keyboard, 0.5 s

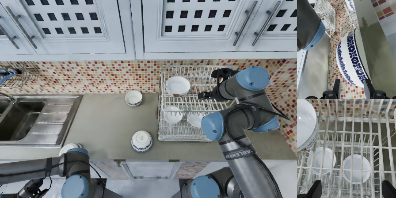R 298 556 452, -2 87 49, 100 1 3, 88. L -647 968 228, 71 -30 63, -6 87 48, 39. Camera 983, -2 78 63, 100 2 0

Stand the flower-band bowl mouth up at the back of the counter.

L> d56 f29 s15 i21 q12 l16
